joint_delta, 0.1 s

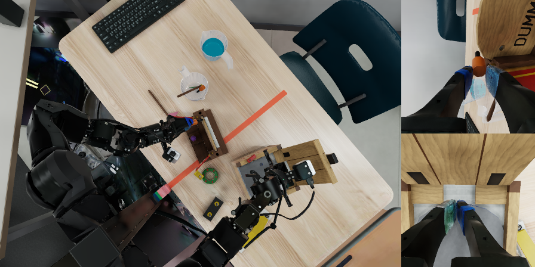R joints 34 12 -17 74 13 -27 -75, 412 -174 171, 47 -12 -88, -25 -97 0, 0. L joints -3 -52 61 104 40 15 30, 284 112 154, 87 -29 -39, -42 -3 -91, 14. Camera 251 21 1074, 4 5 -100, 78 -62 0

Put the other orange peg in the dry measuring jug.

L459453464514394440451486
